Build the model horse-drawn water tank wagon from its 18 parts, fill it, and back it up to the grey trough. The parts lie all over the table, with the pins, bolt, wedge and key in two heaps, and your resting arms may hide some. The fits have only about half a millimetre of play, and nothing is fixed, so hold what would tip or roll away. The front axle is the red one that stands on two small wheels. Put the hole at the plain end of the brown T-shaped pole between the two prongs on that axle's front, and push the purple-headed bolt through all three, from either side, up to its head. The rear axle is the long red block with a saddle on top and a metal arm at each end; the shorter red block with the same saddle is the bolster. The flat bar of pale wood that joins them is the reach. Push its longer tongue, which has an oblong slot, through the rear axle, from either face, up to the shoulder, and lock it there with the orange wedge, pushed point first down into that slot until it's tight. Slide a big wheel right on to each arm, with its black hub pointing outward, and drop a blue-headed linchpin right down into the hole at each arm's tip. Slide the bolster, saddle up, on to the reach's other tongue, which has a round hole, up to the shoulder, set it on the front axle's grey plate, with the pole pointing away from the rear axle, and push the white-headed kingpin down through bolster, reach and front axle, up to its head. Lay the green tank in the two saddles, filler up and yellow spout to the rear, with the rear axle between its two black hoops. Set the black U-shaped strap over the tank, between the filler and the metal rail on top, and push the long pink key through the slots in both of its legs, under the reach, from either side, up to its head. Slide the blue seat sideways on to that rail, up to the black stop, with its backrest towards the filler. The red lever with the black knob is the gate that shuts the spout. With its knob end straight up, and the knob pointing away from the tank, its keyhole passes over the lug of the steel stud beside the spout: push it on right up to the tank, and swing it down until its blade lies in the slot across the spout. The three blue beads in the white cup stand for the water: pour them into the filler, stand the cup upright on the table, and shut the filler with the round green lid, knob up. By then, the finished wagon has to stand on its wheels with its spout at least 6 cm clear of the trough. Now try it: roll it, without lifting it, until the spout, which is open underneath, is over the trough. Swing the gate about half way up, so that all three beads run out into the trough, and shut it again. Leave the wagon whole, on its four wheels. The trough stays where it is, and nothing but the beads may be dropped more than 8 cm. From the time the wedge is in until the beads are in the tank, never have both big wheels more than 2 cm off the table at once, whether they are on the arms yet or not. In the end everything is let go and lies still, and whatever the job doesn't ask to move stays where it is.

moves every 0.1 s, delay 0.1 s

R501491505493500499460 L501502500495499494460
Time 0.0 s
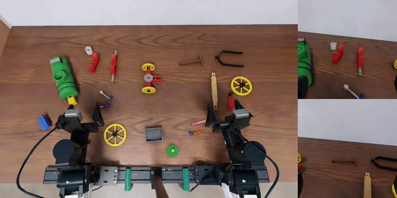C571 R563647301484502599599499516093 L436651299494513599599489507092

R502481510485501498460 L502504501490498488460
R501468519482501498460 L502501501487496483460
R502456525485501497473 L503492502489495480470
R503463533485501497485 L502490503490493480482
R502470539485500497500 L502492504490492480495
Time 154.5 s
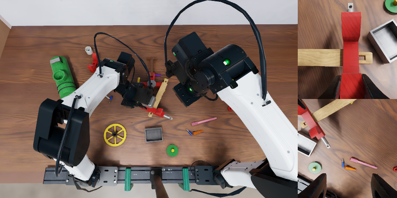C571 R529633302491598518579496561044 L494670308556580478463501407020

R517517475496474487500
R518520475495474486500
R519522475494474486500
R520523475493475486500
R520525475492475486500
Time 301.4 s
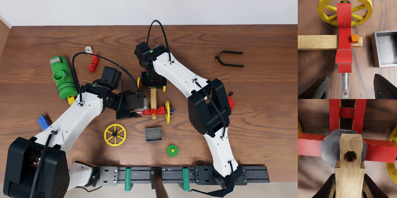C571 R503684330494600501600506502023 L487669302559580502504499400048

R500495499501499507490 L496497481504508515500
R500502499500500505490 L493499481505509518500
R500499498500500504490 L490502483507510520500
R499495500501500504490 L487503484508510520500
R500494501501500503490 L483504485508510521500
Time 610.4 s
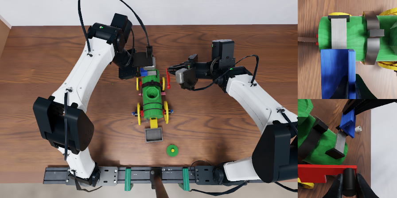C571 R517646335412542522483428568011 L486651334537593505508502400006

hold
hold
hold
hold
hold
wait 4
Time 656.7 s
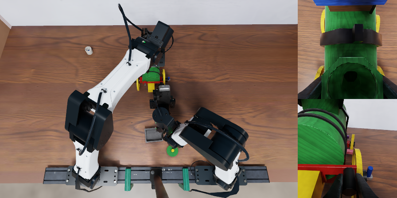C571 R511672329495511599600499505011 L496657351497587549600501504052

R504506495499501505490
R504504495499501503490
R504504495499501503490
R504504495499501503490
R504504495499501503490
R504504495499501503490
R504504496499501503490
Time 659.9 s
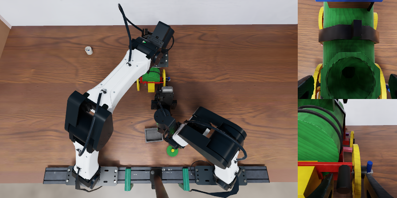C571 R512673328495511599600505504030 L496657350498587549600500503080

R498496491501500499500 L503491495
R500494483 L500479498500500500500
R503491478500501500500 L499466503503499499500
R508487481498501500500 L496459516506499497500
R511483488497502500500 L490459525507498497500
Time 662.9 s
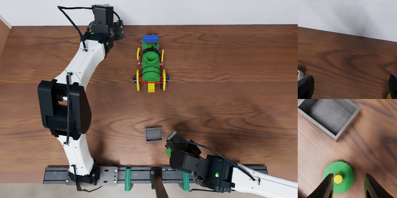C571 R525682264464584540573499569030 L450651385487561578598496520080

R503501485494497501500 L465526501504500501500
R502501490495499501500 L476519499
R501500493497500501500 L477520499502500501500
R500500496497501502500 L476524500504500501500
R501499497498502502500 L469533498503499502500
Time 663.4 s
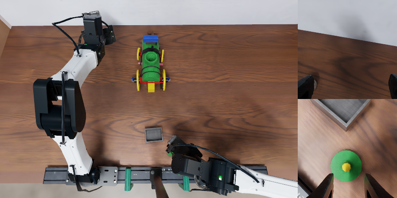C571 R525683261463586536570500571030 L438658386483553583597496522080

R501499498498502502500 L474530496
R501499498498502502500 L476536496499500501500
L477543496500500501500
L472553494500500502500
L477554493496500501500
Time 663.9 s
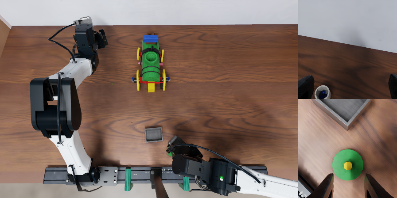C571 R525683260462586535571503570030 L427662386477542588597497526080

L481554492494501501500
L486546494496501500500
L486544494497501500500
L486546493496501500500
L488544493495501500500
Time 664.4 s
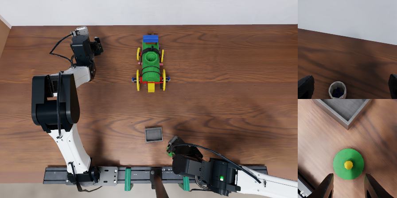C571 R525683260462586535571503570030 L421671384475540588596499528080

L492538494495501499500
L494535495496502499500
L495533495496502499500
L494535495495501499500
L494536494495501499500
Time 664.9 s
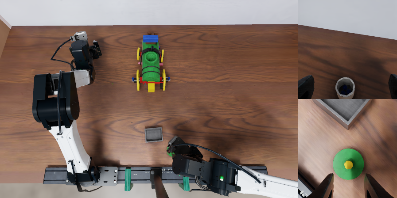C571 R525683260462586535571503570030 L418676383473539588596501529080

L494535494496501499500
L495533494495501499500
L496531495495501498500
L497527496495502498500
L497526496495502498500
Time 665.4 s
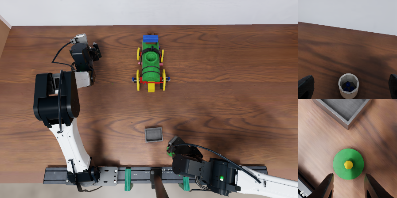C571 R525683260462586535571503570030 L417678382473538588596501529080

L498526496495502498500
L499526496495502498500
L499521497496501498500
L500512498
L500504499
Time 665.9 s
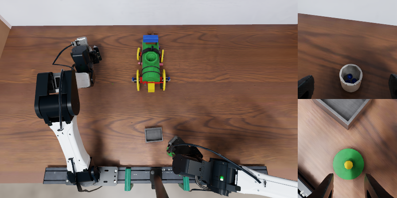C571 R525683260462586535571503570030 L416684381474542587596501528080

hold
hold
hold
hold
R498509502500498500500 L498508505500500500477
R497517504500497500500 L497514509500500500477
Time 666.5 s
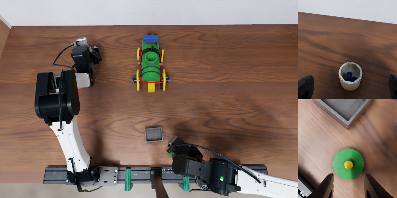C571 R525683260462586535571503570030 L416685381475543587596501528069

R496517504500496500500 L497513510500500500488
R498516502500496498500 L497504515
R497514502500496499500 L498494518505500501500
R497513502500496499500 L498492518506501501500
R498509501 L498493514504500501500
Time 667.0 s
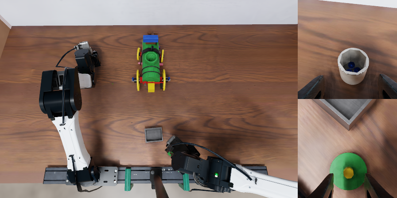C571 R524690262460585534569503572030 L415694383475545586596501528057

R497507501 L498493513504500501500
R496507501 L498492514504500501500
R496507502 L498492513504500501500
R498507501 L498493513503500501500
R498506501 L498493513503500501500
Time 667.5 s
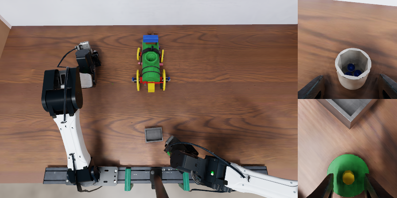C571 R524693262461586533568502574030 L415696384475545586596501528057

R497504501 L498493512503500501500
R497503502 L499494510
R498502501 L499494508
R498501501 L499494507
R498501501 L499494507
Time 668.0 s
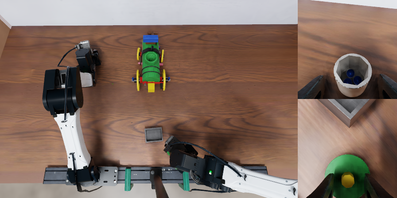C571 R524694262461586533568502574030 L415696386475544586596501528057

R497500501 L499494507
R497500501 L499494506
R498500501 L499494504
L500495503
L500497501
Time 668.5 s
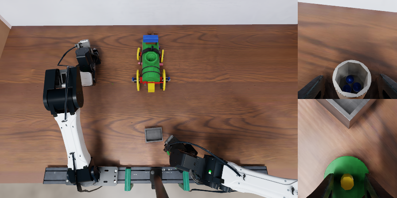C571 R524694262461586533568502574030 L414695387475542587596501528057

L500498501
hold
L500498501
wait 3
R499499500500500500471 L500499500500500500460
R499499500500500500471 L500499500500500500460
R499499500500500501490 L500499500500500500481
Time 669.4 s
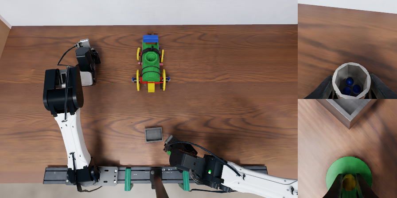C571 R524694262461586533567502574012 L414695387475542587596501528031

R500499500500500500490 L500499500500500500487
R500499500500500500490 L500499500500500500486
L500499500500500500486
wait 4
R500493500
R500487500
R498483501 L505487499
R493479503501500503490 L510476498499501499490
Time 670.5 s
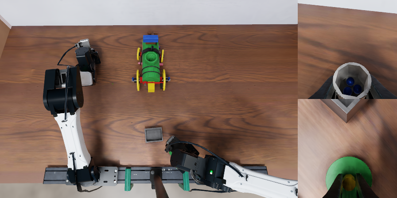C571 R526693262463587532568501574012 L414695387475543587596501528031

R492484503501500503490 L519465494498500496490
R493489502 L526455492499499494490
R495493501 L528454492501498494490
R495494501 L533457490501498493490
R495494502 L533464485498497492490
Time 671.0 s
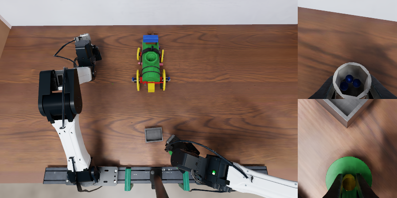C571 R525691262462587533568501574012 L421683385477550584596498528031

R495494501 L534467482496496490490
R496495501 L525471488500496493490
R497497501 L526469489501496492490
L528472485498496492490
L534468484498495490490
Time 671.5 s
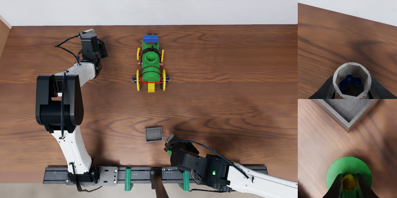C571 R524689262461586533568502574012 L431676380479559578595493531031

L527466492502496492490
L528462494503496492490
L529461492502495491490
L535458490501495490490
L529460496504496492490
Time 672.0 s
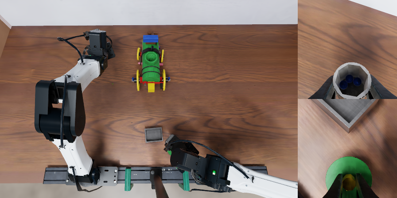C571 R524689262461586533568502574012 L442671372482568571593489535031

L529460496504495491490
L530463491501494491490
L536462488500494490490
L530463495504496491490
L530462495504495490490
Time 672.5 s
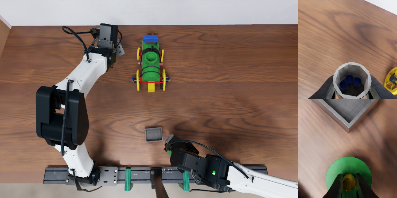C571 R524689262461586533567502574012 L456662367486574565590482539031

L532466490501495490490
L538464487500494489490
L532467492503496491490
L531466492503495490490
L533469488500495489490
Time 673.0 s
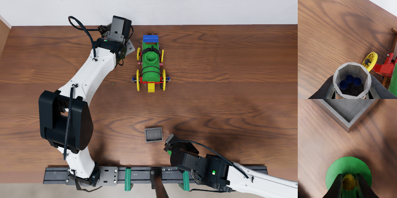C571 R524689262461586533567502574011 L466656362490580559587477545031

L537469487499494488490
L543470487499495487490
L544475485498495486490
L540482487497495487490
L537489488497495488490
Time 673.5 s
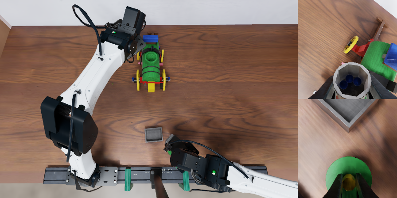C571 R524689262461586533567502574011 L479646356496584555582471550031

L534495490496495490490
L532501490495496491490
L532502491495496491490
L532501490495497491490
L533501490495497491490
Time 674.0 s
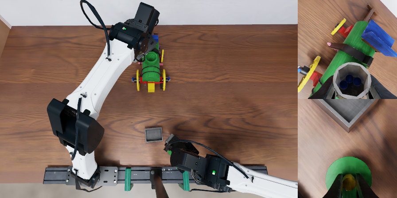C571 R524689262461586533567502574011 L491642351503586550576465555031

L533502489494497491490
L530504490495497492490
L527505491495497493490
L521506493496498495490
L517506495497498496490
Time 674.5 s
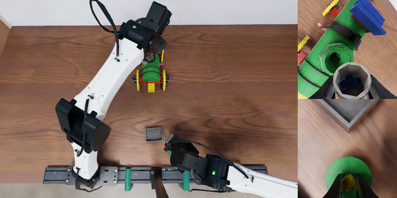C571 R524689262461586533567502574011 L500640347509588546571462559031

L514507497497498497490
L513507497498499497490
L513508497498499497490
L512508497498500498490
L511509497
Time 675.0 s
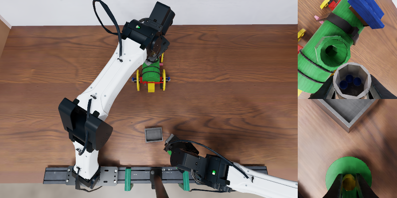C571 R524689262461586533567502574011 L501641346511589545569461561031

L511509498
L510510498
L509510498
L509511499
L508512499
L508513498
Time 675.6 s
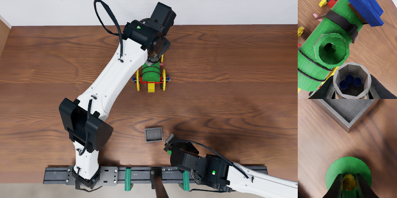C571 R524689262461586533567502574012 L502640346511589545569461561031

L508515498
L507519497
L507520496
L506519495497500500490
L506516495
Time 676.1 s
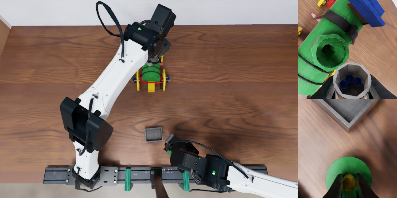C571 R524689262461586533567502574012 L502643347511589545569461561031

L507512496
L507510496
L507509496
L507509496
L507509496
L507509496
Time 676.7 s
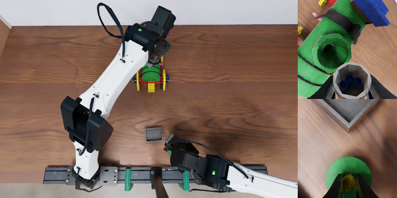C571 R524689262461586533567502574012 L503644347511589544569461561031

L505508496
L503506497
L501504499
L500502500
hold
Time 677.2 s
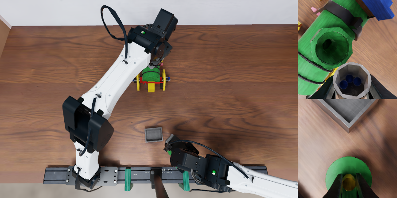C571 R524689262461586533567502574012 L504646346512589543569461562031

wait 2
L499502502497500496490
L498502504495499491490
L498503504493499488490
L496503505491499486490
L496503505491499485490
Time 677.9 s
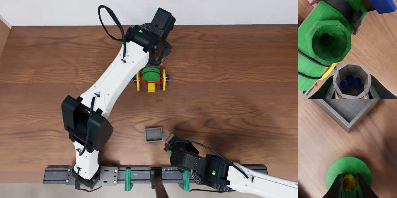C571 R524689262461586533567502574012 L505646346520590538565459564031

L498502504491499485490
L500501502491500484490
L500501502491500484490
L499502502491500485490
L498503501490500486490
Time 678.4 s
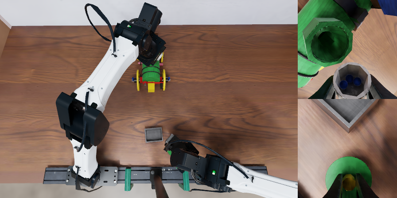C571 R524689262461586533567502574011 L505646346536588530557454568031

L498504501491500487490
L498503501492500487490
L498502501492500487490
L498502501492500488490
L497502502492500488490
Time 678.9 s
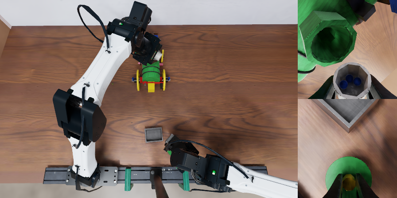C571 R524689262461586533567502574011 L505647346549584521550453573031

L497502502492500488490
L497500502492500488490
L497499502493500487490
L497498502493500487490
L497498502493500487490
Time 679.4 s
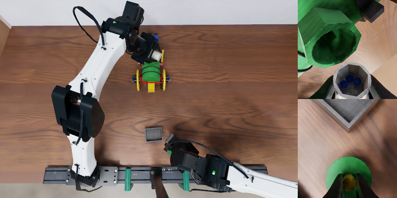C571 R524689262461586533567502574011 L504647347559579515544452576031

L497499502492500488490
L497499501492500488490
L496498502492499487490
L496496502492499487490
L496496502492500487490
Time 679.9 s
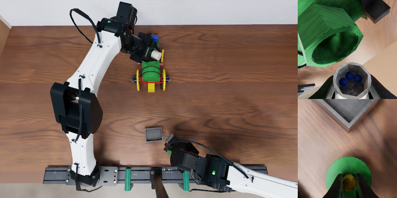C571 R524689262461586533567502574011 L504647347570570509537453580031

L496498501492500487490
L496497502493500487490
L496496502493500487490
L496497501493500490490
L497499501494500492490
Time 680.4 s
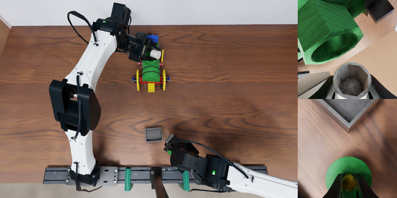C571 R524689262461586533567502574011 L504646347579561504531455584031

L497498501496499494490
L496497502498499495490
L495498502498499496490
L494497502498499497490
L495497502
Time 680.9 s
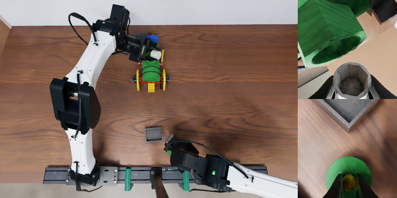C571 R524689262461586533567502574011 L503646347582558503529456585031

L498499501
hold
hold
hold
hold
